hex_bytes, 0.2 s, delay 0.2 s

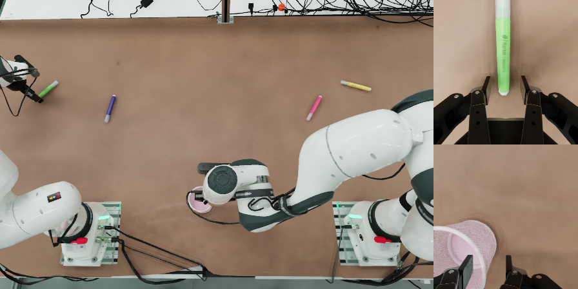R -26 959 119, -10 100 1, 100 10 -1, 40. L -831 1028 584, 1 100 0, 77 -1 -64, 45. Camera 1044, -1 95 33, 100 1 0

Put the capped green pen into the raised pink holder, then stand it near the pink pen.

8008008008008008008B58038037FD8008008007CB
